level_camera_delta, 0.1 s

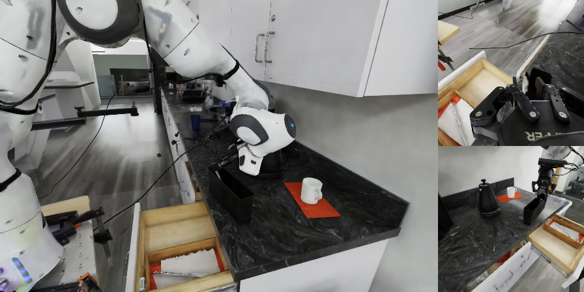R -7 366 725, -59 62 52, 62 -7 78, 43. Camera 525, 0 37 93, 100 -1 0

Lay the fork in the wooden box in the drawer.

R491523512501500496501
